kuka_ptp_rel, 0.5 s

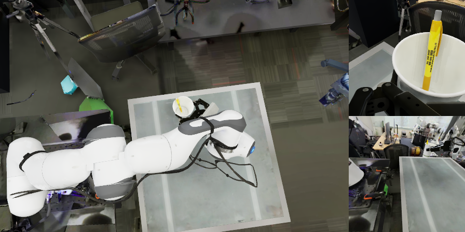R joints 1 56 2 -70 41 75 39, 554 213 140, -65 63 -42, 71 70 -3, 81. Camera 496 -25 1256, 2 18 -98, 99 -12 0

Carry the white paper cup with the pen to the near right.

PTP_REL {A1 -0.95, A2 2.24, A3 -0.90, A4 5.22, A5 -11.06, A6 -9.80, A7 -9.85}
